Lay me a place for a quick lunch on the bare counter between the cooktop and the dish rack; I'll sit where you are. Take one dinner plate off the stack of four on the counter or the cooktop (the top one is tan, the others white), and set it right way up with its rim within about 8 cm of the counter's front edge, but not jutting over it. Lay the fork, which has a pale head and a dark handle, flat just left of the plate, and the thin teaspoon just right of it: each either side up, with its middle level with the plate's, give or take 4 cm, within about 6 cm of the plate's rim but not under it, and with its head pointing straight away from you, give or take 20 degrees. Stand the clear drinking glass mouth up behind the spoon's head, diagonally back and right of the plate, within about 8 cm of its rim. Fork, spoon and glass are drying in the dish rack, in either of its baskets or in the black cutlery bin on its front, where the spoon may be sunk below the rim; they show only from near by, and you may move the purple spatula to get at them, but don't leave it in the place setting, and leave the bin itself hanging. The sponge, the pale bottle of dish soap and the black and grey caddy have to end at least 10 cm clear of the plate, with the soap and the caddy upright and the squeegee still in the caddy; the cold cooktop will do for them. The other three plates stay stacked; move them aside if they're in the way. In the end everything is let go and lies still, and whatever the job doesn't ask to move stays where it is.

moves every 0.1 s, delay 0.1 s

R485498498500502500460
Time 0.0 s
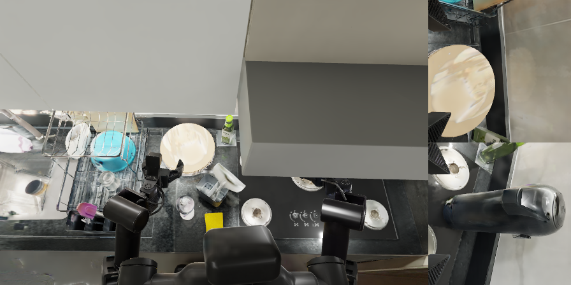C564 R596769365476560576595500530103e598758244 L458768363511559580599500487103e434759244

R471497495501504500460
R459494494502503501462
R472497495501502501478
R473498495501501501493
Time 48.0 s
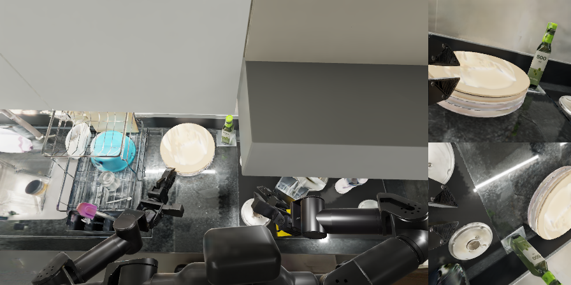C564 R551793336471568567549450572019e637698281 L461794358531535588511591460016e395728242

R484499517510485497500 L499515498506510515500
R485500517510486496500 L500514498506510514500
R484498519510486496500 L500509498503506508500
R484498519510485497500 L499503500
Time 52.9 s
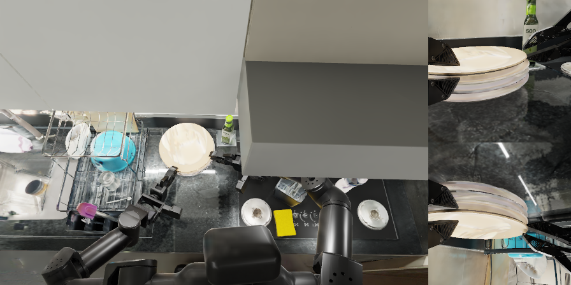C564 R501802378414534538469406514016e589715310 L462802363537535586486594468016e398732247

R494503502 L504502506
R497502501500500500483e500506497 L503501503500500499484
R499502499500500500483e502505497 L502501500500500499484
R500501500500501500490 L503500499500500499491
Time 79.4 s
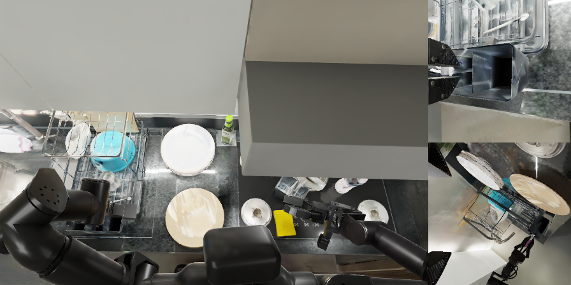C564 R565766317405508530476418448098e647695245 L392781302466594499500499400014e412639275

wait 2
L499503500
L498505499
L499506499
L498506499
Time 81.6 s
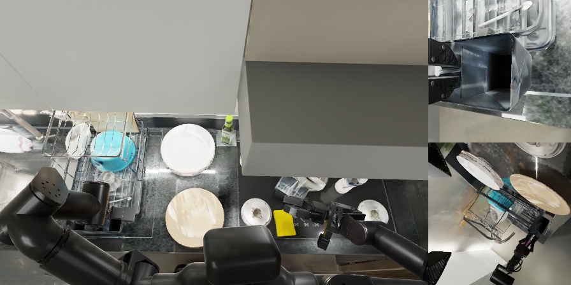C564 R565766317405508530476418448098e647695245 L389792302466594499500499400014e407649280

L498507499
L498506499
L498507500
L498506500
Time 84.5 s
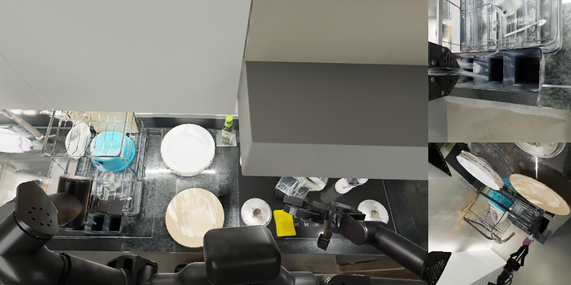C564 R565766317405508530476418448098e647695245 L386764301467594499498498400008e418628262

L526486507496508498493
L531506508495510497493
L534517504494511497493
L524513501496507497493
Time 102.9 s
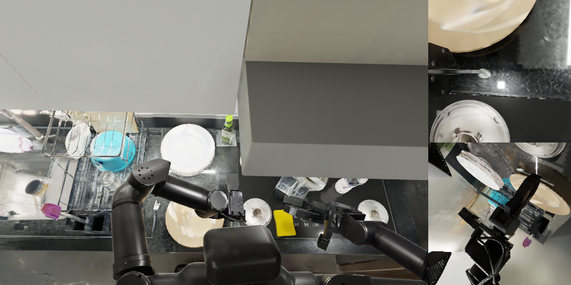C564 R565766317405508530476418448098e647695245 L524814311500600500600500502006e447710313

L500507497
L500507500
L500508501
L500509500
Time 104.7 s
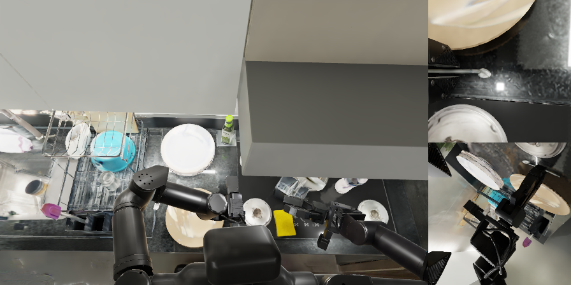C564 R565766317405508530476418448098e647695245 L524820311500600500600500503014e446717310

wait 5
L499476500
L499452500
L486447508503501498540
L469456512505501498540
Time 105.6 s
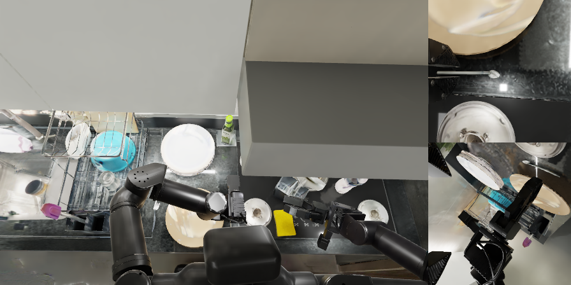C564 R565766317405508530476418448098e647695245 L523809309499600500600501502018e442713311

L459473512505500499540
L462484511505501499540e465473493
L462490508504501500537e468474491
L473492508504501501525
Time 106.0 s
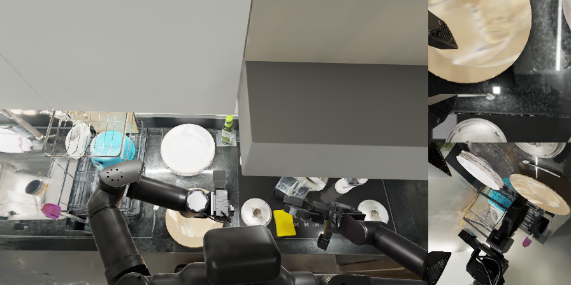C564 R565766317405508530476418448098e647695245 L509799312501600506600499500071e428703308

L474492508504500500512
L469491506504501499500
L462490508504500500500
L473493506
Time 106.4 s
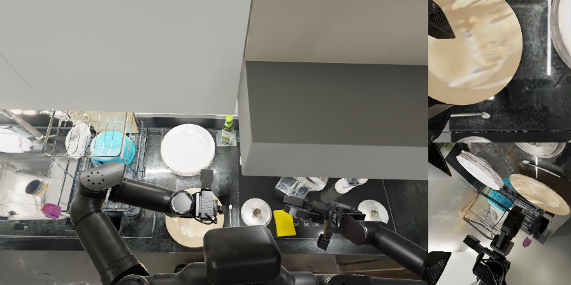C564 R565766317405508530476418448098e647695245 L497796314502599511600499498089e417698303

L474493506503500499500
L469491507504501499500
L462490508504500500500e468483471
L474492507503500500500
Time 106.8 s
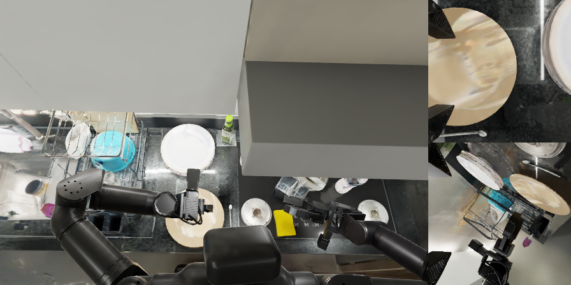C564 R565766317405508530476418448098e647695245 L485793315502599515600498496089e406694295

L474491507504500500500
L469490507505501499500
L463490507504500499500
L474492506503499499500
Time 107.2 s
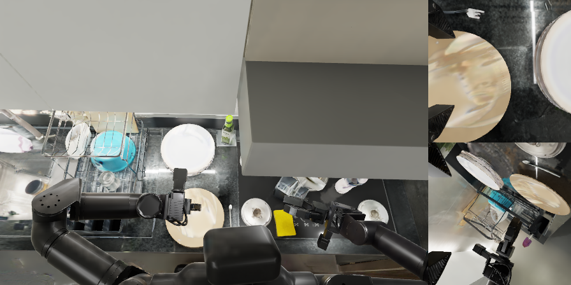C564 R565766317405508530476418448098e647695245 L474790317503598520600498494089e397690284

L474492507504499499500
L469491506504500500500
L463490508504499500500
L475492507503500499500
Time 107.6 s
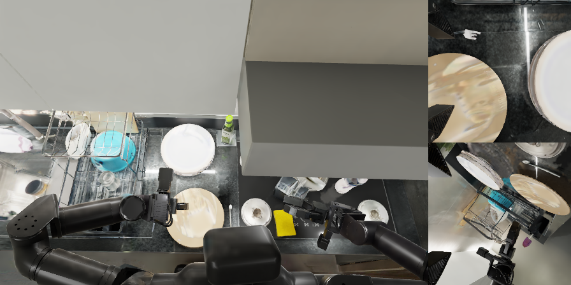C564 R565766317405508530476418448098e647695245 L462787318504597525600498492089e389689270

L473492508504499499500
L467491508505500499500
L461490510505499499500
L473492509504498499500
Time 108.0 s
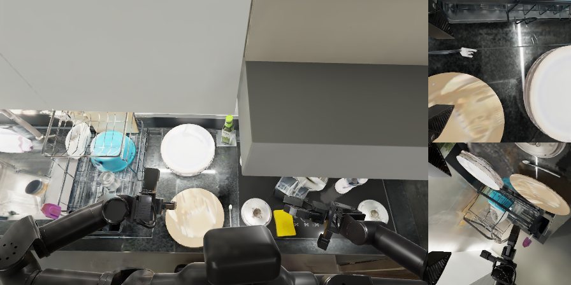C564 R565766317405508530476418448098e647695245 L451785320506596529599497489089e385691255

L473493510505499499500
L468494509505501499500
L461493511506499500500
L472494509505499500500
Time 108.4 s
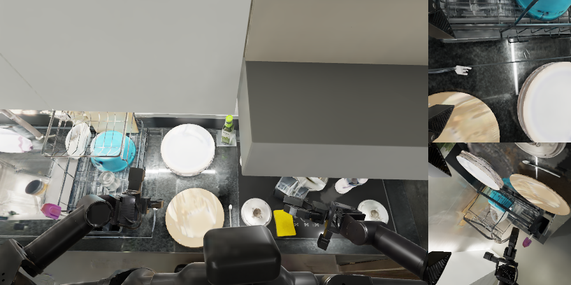C564 R565766317405508530476418448098e647695245 L439783322507594535599497488089e384695242

L473496509505499499500
L467498510507501499500
L460498511507500499500e507518469
L473498507504499499500e505515479
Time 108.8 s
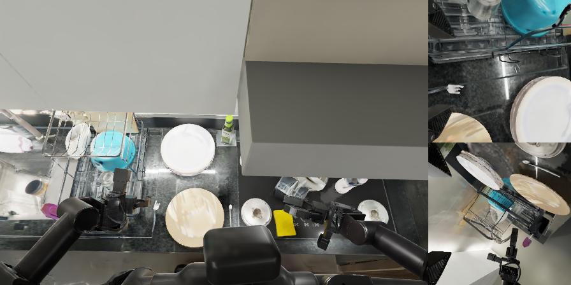C564 R565766317405508530476418448098e647695245 L427782325508590542599498485089e385699232

L474499510506500499500
L469502510508502499500
L462504509508500498500
L474502506505499498500
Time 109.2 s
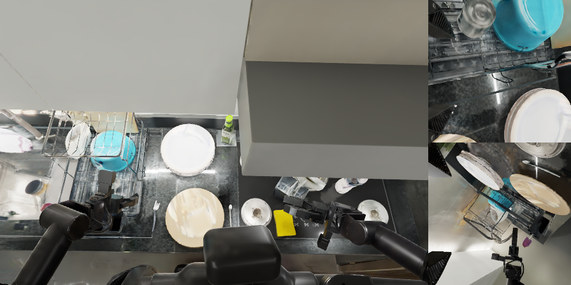C564 R565766317405508530476418448098e647695245 L416782329511586550598498481089e388704223

L474504505505500499500
L469505509508502499500
L464509506507501499500
L474509502504500499500
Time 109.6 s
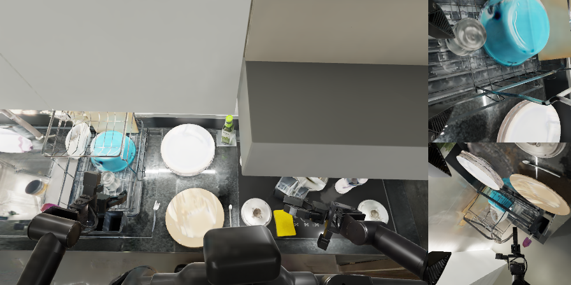C564 R565766317405508530476418448098e647695245 L404783334514580559598499478089e390706218

L478508502503500499500
L480506504504501499500
L480506502503500499500
L484505501502500499500
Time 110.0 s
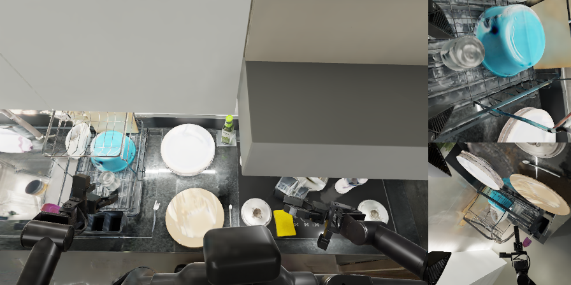C564 R565766317405508530476418448098e647695245 L396785336516576563597500476089e390706216

L486504501502500500500
L489504501502500500500e502506498
L491503501e502506499
L491501503502499499500
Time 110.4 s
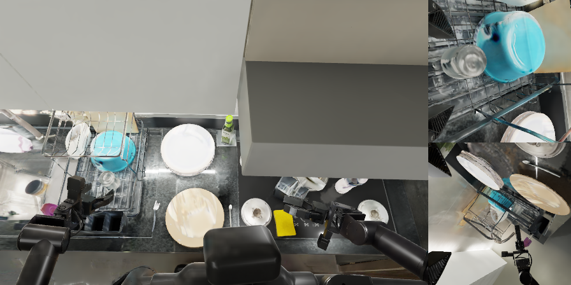C564 R565766317405508530476418448098e647695245 L392787336517574565597500475089e391707216

L490500503
L490502501502500500500
L493501501
L496501500
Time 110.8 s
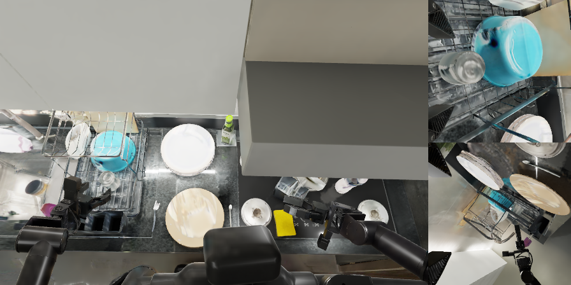C564 R565766317405508530476418448098e647695245 L389787337517572567597501474089e391708216

L498500500
L498500500
L498500500
L498500500
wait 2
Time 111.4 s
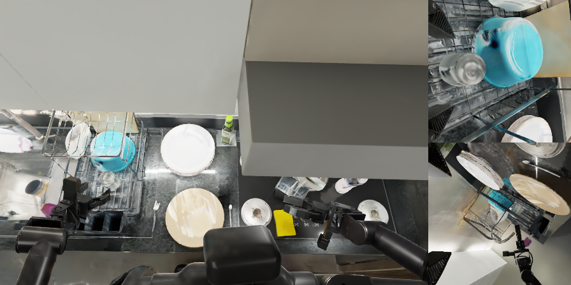C564 R565766317405508530476418448098e647695245 L388787337517572567597500475089e391708217

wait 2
L502510509
L504519519
L506521522
L505516520
L504513515
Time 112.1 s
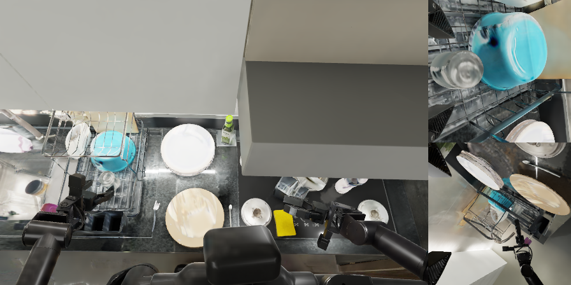C564 R565766317405508530476418448098e647695245 L390795343517572567597500475089e389709224

L502506509
L501505508
L501506509
L502506508
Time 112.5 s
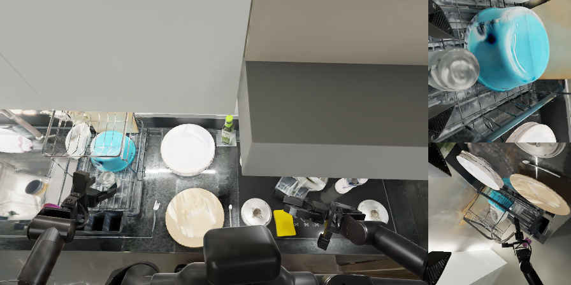C564 R565766317405508530476418448098e647695245 L390798347517572567597500475089e388709229

L501504508
L501504507
L501504507
L501503507
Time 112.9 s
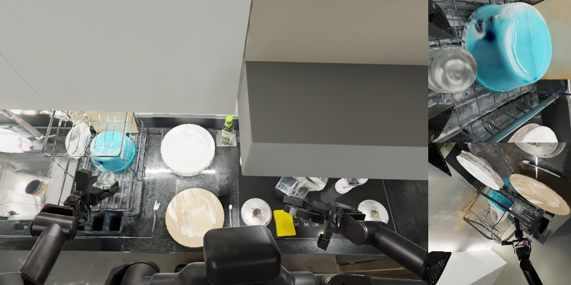C564 R565766317405508530476418448098e647695245 L391801349517572567597500475089e387709233

L500502506
L500500504500500500460e501504502
L500499502500500500460e501504499
L500499502501500500460
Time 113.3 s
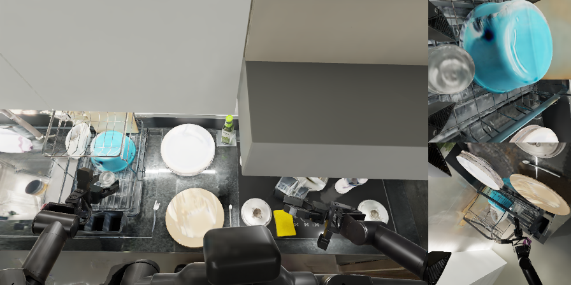C564 R565766317405508530476418448098e647695245 L391802351517572567597500475074e387709235

L501500501500500500460
L501500500500500500460
L500499500500500500460
hold
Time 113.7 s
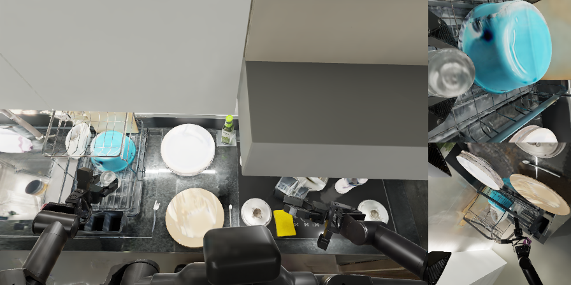C564 R565766317405508530476418448098e647695245 L391802351517572567597500475065e387710235

hold
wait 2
R486498506504499501500 L501488500
R473496513507499502500 L501476499
R465497512507498503500 L500469500
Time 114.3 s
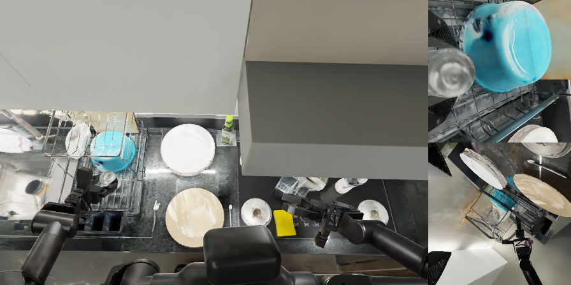C564 R562765320405506531477421444098e647695249 L391799351517572567597500475065e387709233

R466499510506498504500 L499470492
R467499509506498504500 L499469485
R468500509506498503500 L499467482
R479501506503499502500 L499478488
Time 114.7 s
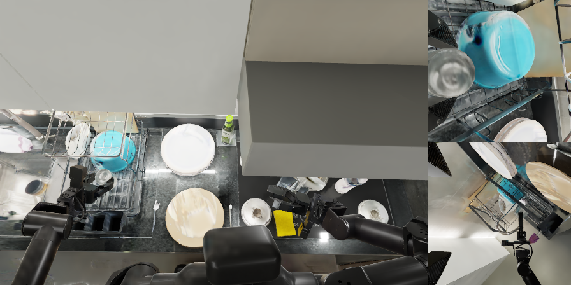C564 R548763326404497529482426435098e644697264 L392787347517573567597500474065e388708226

R479500507504499502500 L499478488
R474498511506499502500 L501474482500499499490
R468497512506498503500e486516524 L501467481
R478499508504499502500e490513514 L500477487
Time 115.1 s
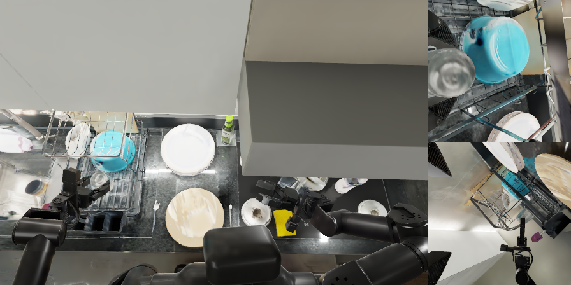C564 R538761330404492528485431429098e639700274 L392777340518573567597499475065e391708217

R478499509505500503500 L508483493500499494490
R472498513507499503500 L518485494499498489490
R466497513507498503500 L521481496499498489490
R466496514507499503500 L521485501499497489490
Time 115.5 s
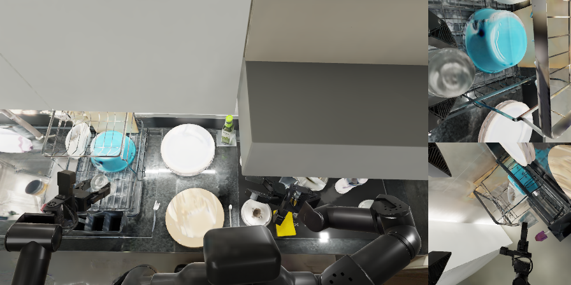C564 R528760335404486526489437423098e633706283 L397770336524572565597488477065e392709213

R466497514507499504500 L521489505500497488490e502512505
R467497514507499504500 L522493506499497487490e502513506
R467497513508499504500 L521495506499497487490
R466496514508499504500 L521495507499497488490
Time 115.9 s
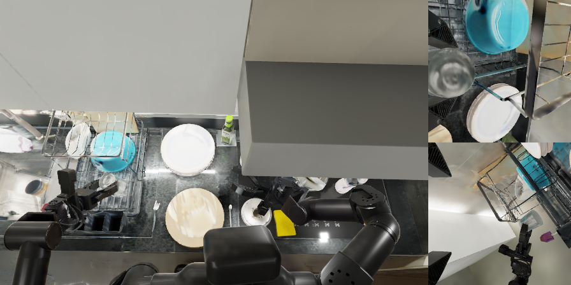C564 R515758341405478523493445417098e623713292 L407767336534568565594470482065e393712215

R466497514507499503500 L522496506498497488490
R480498508504499502500 L527495506498497485490
R494500502e497507499 L531495507498497482490
Re502504496 L533495508498496481490
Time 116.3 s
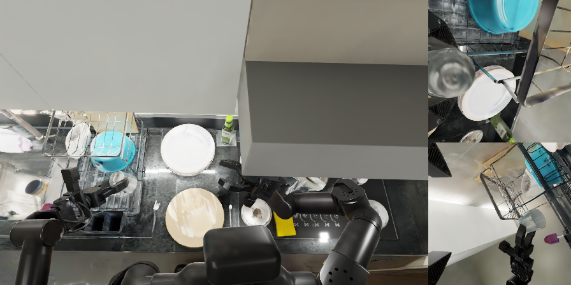C564 R504757345406473519496452412098e615718297 L418766338545562564586451487065e393715217

L533495508497496482490
L534495507497496482490
L534496507497496481490e507517504
L534496507497496481490e508519503
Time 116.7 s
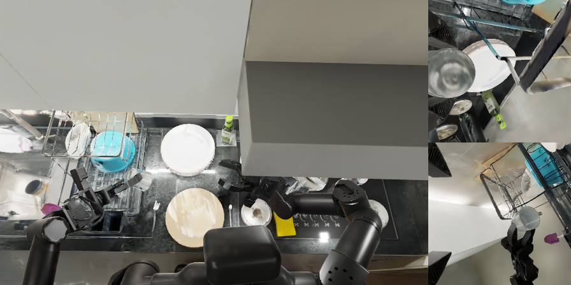C564 R504757345406473519496452412098e615719296 L433764340557551565570429494065e394718219

L534494508498496481490
L534493508498496481490
L535495506497496480490
L537495506497496480490
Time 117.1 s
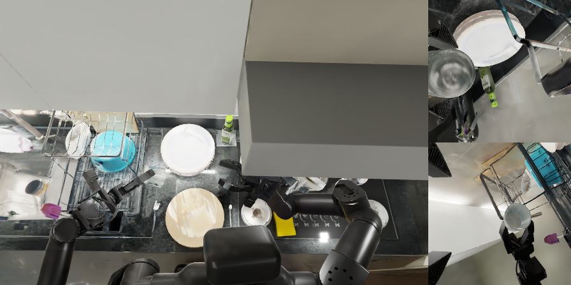C564 R505757345406473519496452412098e615719296 L447762343565537566548412501065e397725220

L537495506497496481490
L538494505498497481490
L537493506498496480490
L537492506497496479490e526529499
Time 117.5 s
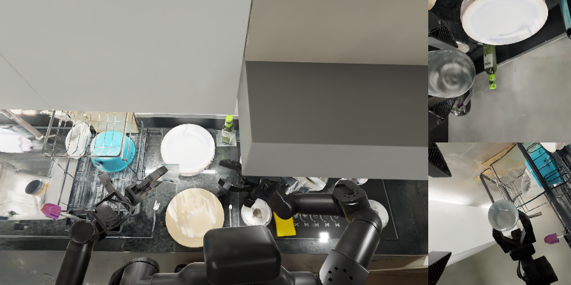C564 R504757345406473519496452412098e615719296 L461761345569522569523403508065e403733220

L538492506497497480490
L534492507498497481490
L529493505499497484490
L523494504499497487490
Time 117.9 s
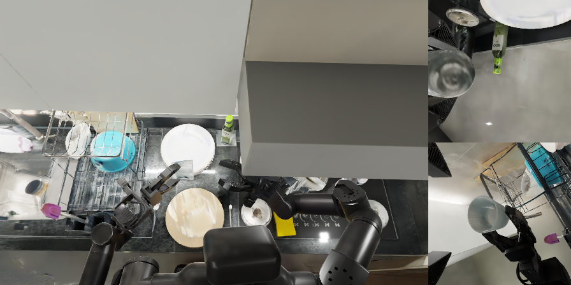C564 R505757345406473519496452412098e615719296 L475759347569506572496401513065e412743220

L514495503499499493490
L512494502500499494490
L511494503500498493490
L514496501500499493490
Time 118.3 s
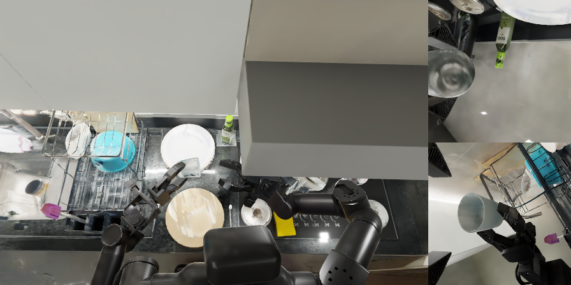C564 R505757345406473519496452412098e615719296 L480758349567500574485402514065e417747220

L511495502500500494490
L509496502500500495490
L507497502499499496490
L508498502499499495490
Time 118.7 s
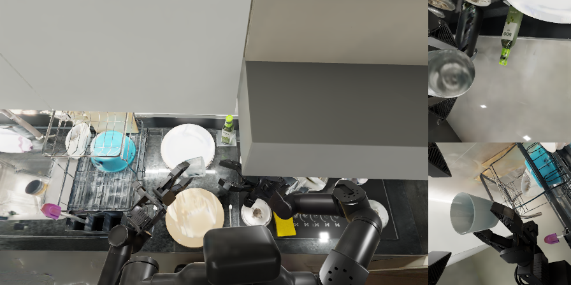C564 R505757345406473519496452412098e615719296 L484758349567496575478404515065e421749220

L509496501500499495490
L506497501500499497490
L502497501
L502497500
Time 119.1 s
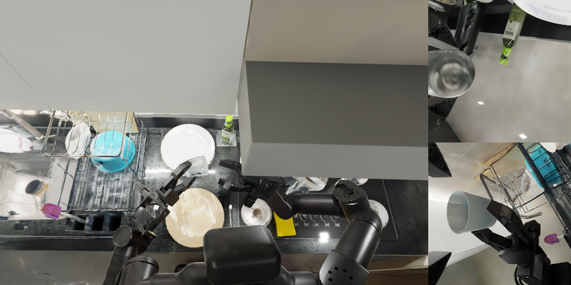C564 R505757345406473519496452412098e615719296 L486757349565494576474405515065e423751220

L502498500
L501498500
L501498500
L501498500
L501498500
L501498500
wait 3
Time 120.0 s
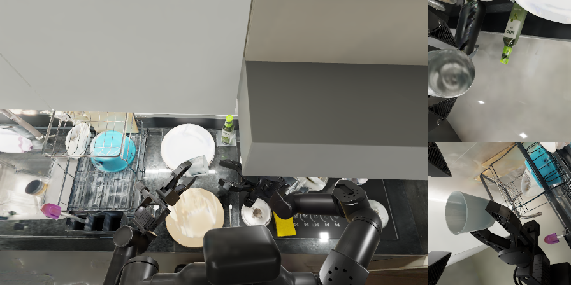C564 R505757345406473519496452412098e614719296 L487757349565494576473405515065e424751220

hold
R489497503
R478494506
R474491505
R479491506
R483494505
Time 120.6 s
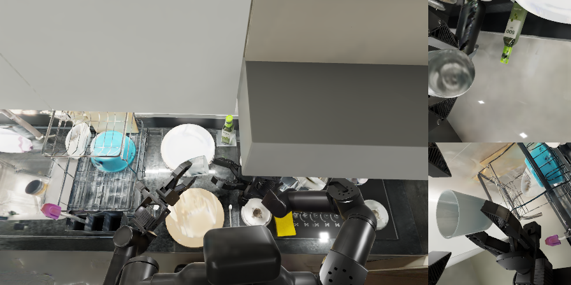C564 R497756347406473520496452413098e611719299 L487757349565494576473405515065e424751220

R490495503
R492496502
R491496503
R490495502
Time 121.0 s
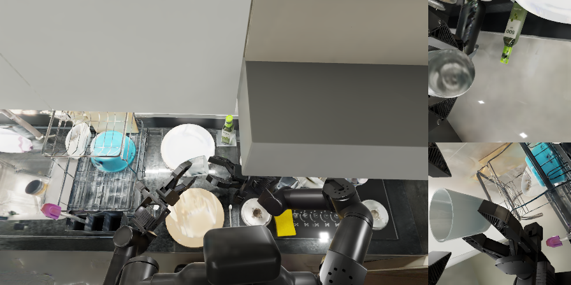C564 R493754348406473520496452413098e608720300 L487757349565494576473405515065e424751220

R492496503
R493496503
R492496503
R492496502
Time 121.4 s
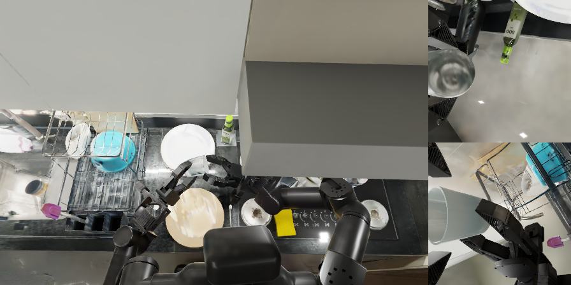C564 R490754349406473520496452413098e606720302 L487757349565494576473405515065e424751220

R495497501500500500460
R498498501500500500460
R499498500501500500460
R499498500500500500460
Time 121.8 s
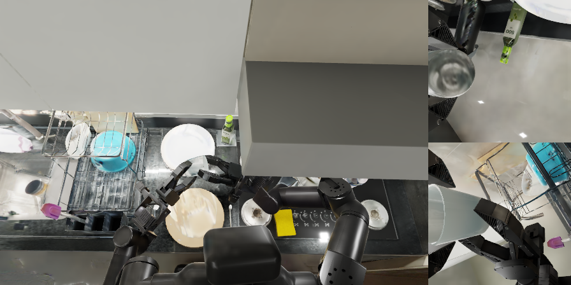C564 R488753349406473520495452413074e605720302 L486757350565494576473405515065e424751220

R499498500500500500460
R500499500500500500460
R500499500500500500460
hold
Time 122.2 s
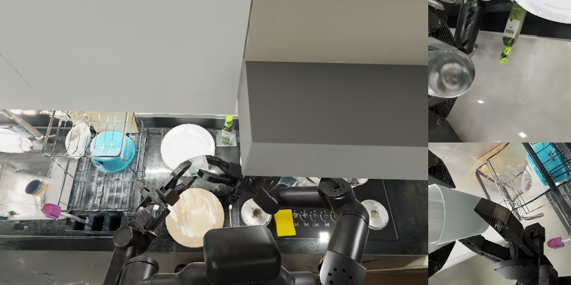C564 R488753349406473520495452413073e606719302 L486757350565494576473405515065e424751220

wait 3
L500501500500501500524
L500501500500501500524
L500501500500500500521
L497503502499499500509
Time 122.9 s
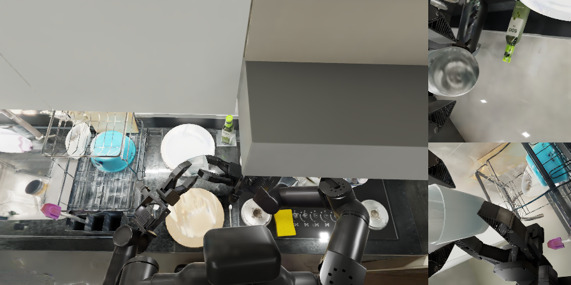C564 R488753349406474520495451413073e606719302 L487756349566493575473405515083e423751220

L498503501
L499502500
L499502500
L499502500
